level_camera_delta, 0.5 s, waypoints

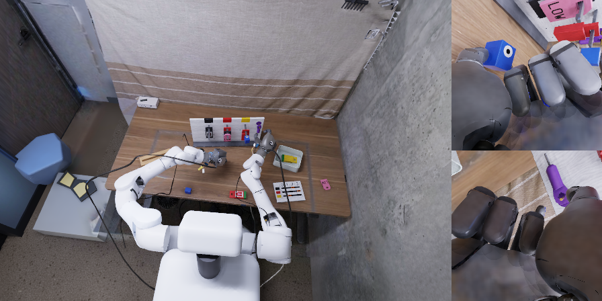R 230 1195 885, -24 47 85, -95 4 -30, 38, tips -24 -140 237, -20 -182 236, -4 -138 138, 19 -142 130, 32 -145 124. L -19 1291 767, -2 70 71, 100 0 3, 24, tips -47 151 227, -46 182 229, -18 138 131, 4 142 127, 23 145 123. Camera 1394, 1 84 54, 100 -2 0

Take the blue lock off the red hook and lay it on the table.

R500500500500500500503t500499500i500501500 L466555473499500501476i500500500l500500500
